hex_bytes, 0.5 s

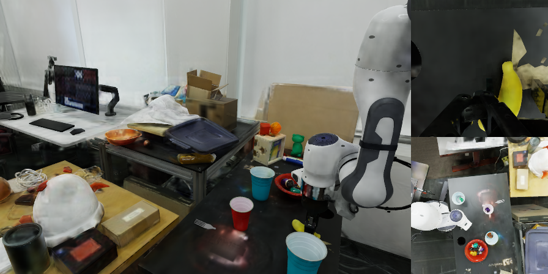R 349 564 637, 12 98 13, -51 17 -85, 48. Camera 588, 0 35 94, 100 -1 0

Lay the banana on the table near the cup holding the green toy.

8067DB4DD80080080073C
